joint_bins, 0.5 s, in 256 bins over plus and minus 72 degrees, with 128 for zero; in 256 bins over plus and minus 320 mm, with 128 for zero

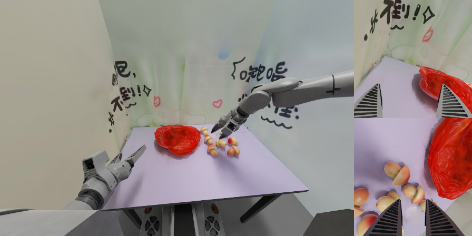R joints 65 -67 -153 -122 -9 1 42, 381 -225 132, 37 19 -91, 52 77 37, 50. L joints 142 -17 -9 -168 -18 31 -12, 214 248 178, 94 -3 -35, 9 -94 32, 119. Base. Camera -116 28 583, 84 0 -54, 0 -100 -1

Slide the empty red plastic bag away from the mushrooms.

114 143 135 104 105 101 125 108 128 128 128 128 128 128 128 253 128 128 128
